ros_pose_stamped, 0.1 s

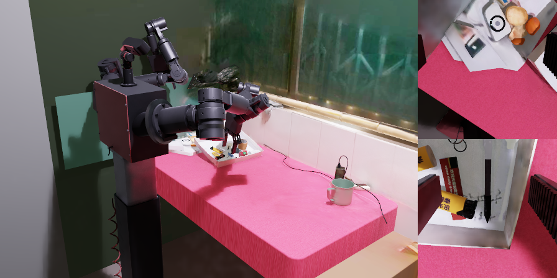R 519 82 88, 1 24 -97, 4 -97 -24, 69. L 377 467 358, 30 3 -95, 62 -76 17, 86. Camera -724 -1443 861, 55 76 -34, 81 -59 0
right_pose: {position: {x: 0.5187, y: 0.0816, z: 0.0877}, orientation: {x: -0.992, y: -0.021, z: -0.009, w: 0.121}}
right_gripper: {position: 0.0688}
left_pose: {position: {x: 0.3768, y: 0.4669, z: 0.3583}, orientation: {x: 0.928, y: 0.341, z: 0.147, w: 0.036}}
left_gripper: {position: 0.0856}

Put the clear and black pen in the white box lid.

right_pose: {position: {x: 0.5188, y: 0.0796, z: 0.0965}, orientation: {x: -0.992, y: -0.020, z: -0.009, w: 0.121}}
right_gripper: {position: 0.0855}
left_pose: {position: {x: 0.3768, y: 0.4697, z: 0.3583}, orientation: {x: 0.928, y: 0.341, z: 0.147, w: 0.036}}
